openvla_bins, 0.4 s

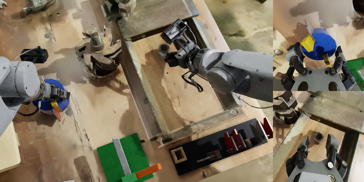R 100 -138 829, -57 -37 73, 71 -66 23, 59. L -268 15 787, 1 16 99, 100 -1 -1, 109. Camera 798, 0 -32 -95

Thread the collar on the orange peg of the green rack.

110 128 92 127 127 123 127 130 132 127 128 139 163 204
